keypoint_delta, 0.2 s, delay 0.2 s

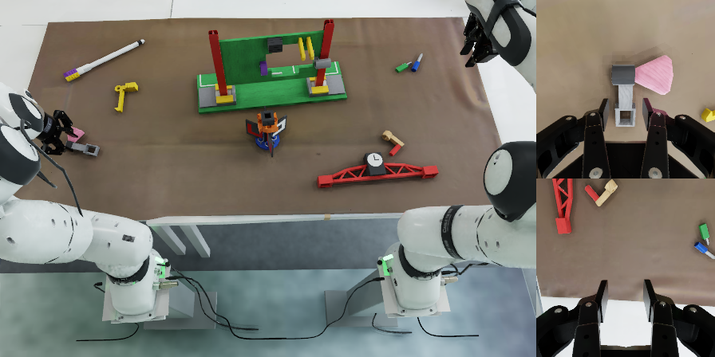R 515 771 701, 0 100 -1, -9 1 100, 39. L -622 1032 602, 16 98 14, 21 -17 96, 45. Camera 1089, -1 91 42, 100 1 0

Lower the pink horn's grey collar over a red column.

R500500500500501496500501505 L501499498503499505501502497
